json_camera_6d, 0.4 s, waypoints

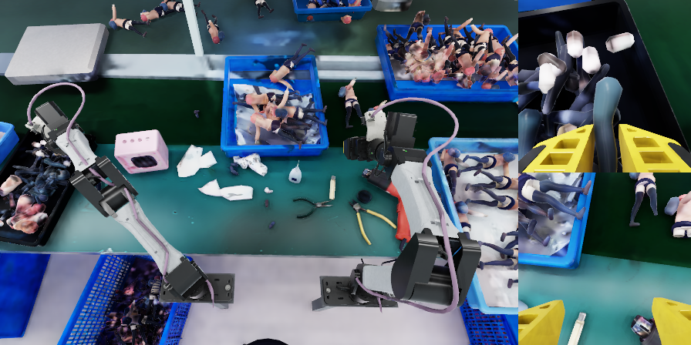R 300 -85 851, -11 -26 96, 99 -13 8, 67. L -671 -99 985, -66 7 75, 38 -83 41, 18. Camera 890, -1 -47 -88
{"right": {"position": [0.300, -0.085, 0.851], "rotation": [-0.109, -0.956, -0.272, 0.988, -0.134, 0.075], "gripper": 0.067}, "left": {"position": [-0.671, -0.099, 0.985], "rotation": [-0.650, -0.558, -0.517, 0.382, -0.827, 0.412], "gripper": 0.018}}

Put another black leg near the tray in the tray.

{"right": {"position": [0.300, -0.085, 0.851], "rotation": [-0.110, -0.956, -0.272, 0.988, -0.135, 0.075], "gripper": 0.067}, "left": {"position": [-0.674, -0.090, 0.993], "rotation": [-0.649, -0.552, -0.524, 0.363, -0.829, 0.425], "gripper": 0.000}}
